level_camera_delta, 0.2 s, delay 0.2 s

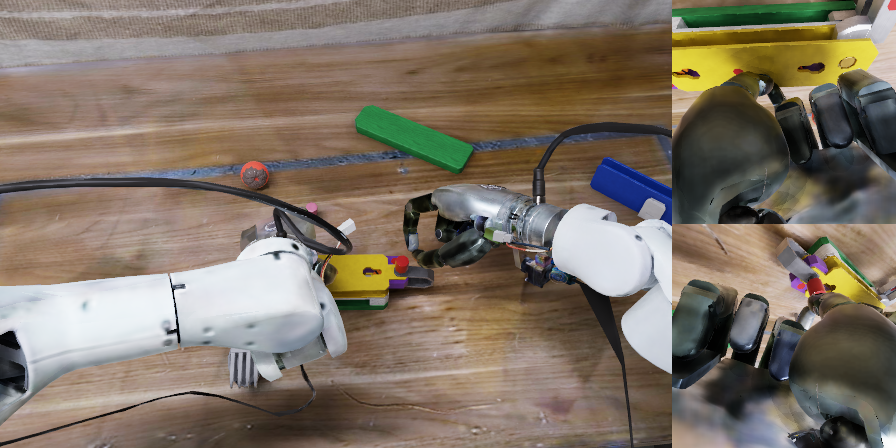R 93 781 504, -58 81 -10, 13 -3 -99, 0, tips -3 -155 237, -5 -159 236, 5 -144 145, 30 -140 147, 46 -147 132. L -23 822 517, 21 96 17, -61 -1 79, 0, tips -37 162 223, -40 169 226, -22 150 141, 1 149 140, 15 160 128. Camera 881, 0 82 57, 100 0 0

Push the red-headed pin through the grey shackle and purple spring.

R488496497506499473500l500500500 L500502498499500500500t500500500i500500500
